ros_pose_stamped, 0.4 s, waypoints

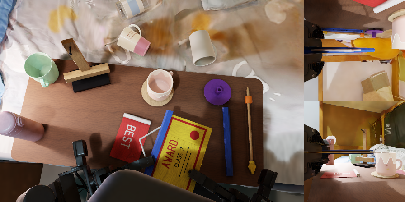R 160 -94 171, 45 89 -1, 0 -1 -100, 3. L 183 30 170, 43 -90 0, -1 0 100, 13. Camera 164 24 925, 26 3 -97, 10 -99 0
right_pose: {position: {x: 0.1603, y: -0.0945, z: 0.1708}, orientation: {x: -0.693, y: 0.163, z: -0.165, w: 0.683}}
right_gripper: {position: 0.0026}
left_pose: {position: {x: 0.1834, y: 0.0298, z: 0.1695}, orientation: {x: 0.691, y: 0.154, z: 0.159, w: 0.689}}
left_gripper: {position: 0.0129}

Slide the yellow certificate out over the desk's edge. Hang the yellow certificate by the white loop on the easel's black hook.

right_pose: {position: {x: 0.1591, y: -0.0918, z: 0.1729}, orientation: {x: -0.690, y: 0.161, z: -0.163, w: 0.686}}
right_gripper: {position: 0.0343}
left_pose: {position: {x: 0.1782, y: 0.0239, z: 0.1715}, orientation: {x: 0.688, y: 0.151, z: 0.151, w: 0.694}}
left_gripper: {position: 0.0000}
